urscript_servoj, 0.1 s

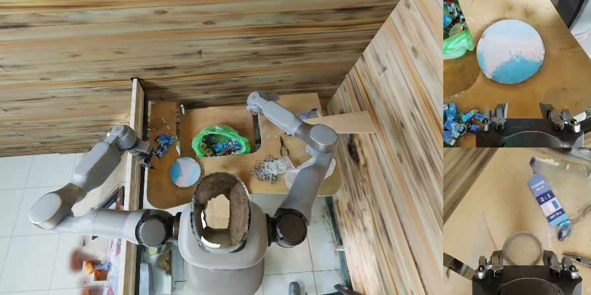R joints -153 -61 107 70 156 17 82, 634 -277 92, 23 -41 -88, -88 -48 0, 60. L joints 131 5 -93 -110 -11 6 79, 335 348 125, -6 -20 -98, -96 29 0, 54. Camera -50 -11 1258, 39 2 -92, 1 -100 -2
servoj([-2.6705, -1.0636, 1.8645, 1.2165, 2.7284, 0.3016, 1.4317]) # right
rq_move(107) # right
servoj([2.2877, 0.0902, -1.6229, -1.9157, -0.1918, 0.1120, 1.3795]) # left
rq_move(120) # left

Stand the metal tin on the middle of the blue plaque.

servoj([-2.6280, -1.0607, 1.8680, 1.3258, 2.7222, 0.3043, 1.4684]) # right
rq_move(142) # right
rq_move(119) # left
